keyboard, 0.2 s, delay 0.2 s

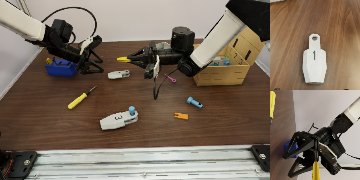R -26 319 532, -100 0 -5, 0 -100 0, 8. L -158 385 597, 81 57 16, 18 1 -98, 65. Camera 454, -2 66 75, 100 3 0

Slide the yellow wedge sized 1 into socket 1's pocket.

R> x8 L> d23 f12 w5
